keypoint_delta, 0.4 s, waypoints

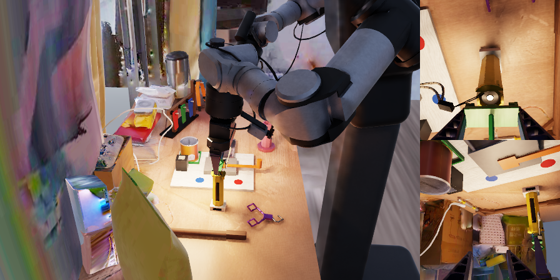R 34 589 1181, -38 67 -64, 86 0 -51, 33. L 20 623 935, -1 100 0, -22 0 -98, 48. Camera 759, 0 51 86, 100 0 0

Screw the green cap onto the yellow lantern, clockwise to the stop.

R500501500497500503504500498 L500508502510500542490500458
